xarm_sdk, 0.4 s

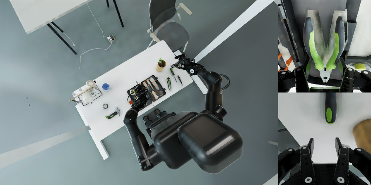R 457 -427 86, 40 -9 -91, 22 98 0, 46. L 407 18 31, 33 -13 -94, 0 99 -13, 57. Camera 259 119 1180, 13 -7 -99, -53 -85 -1
right.set_servo_cartesian([457.1, -427.4, 86.3, -179.9, 24.3, 167.5])
right.set_gripper_position(449)
left.set_servo_cartesian([406.7, 18.0, 30.5, -171.8, 19.0, -177.4])
left.set_gripper_position(546)

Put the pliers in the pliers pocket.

right.set_servo_cartesian([457.1, -427.4, 86.4, -179.9, 24.2, 167.5])
right.set_gripper_position(443)
left.set_servo_cartesian([404.9, 18.6, 24.0, -171.9, 18.7, -177.2])
left.set_gripper_position(374)
